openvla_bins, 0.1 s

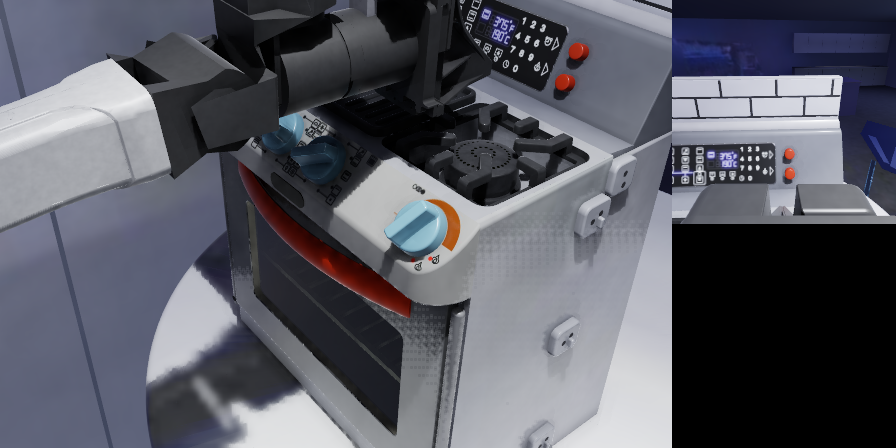R 113 -122 600, 82 -33 47, 57 49 -66, 0. Camera 670, 0 -81 -58

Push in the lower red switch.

132 127 130 128 128 128 0
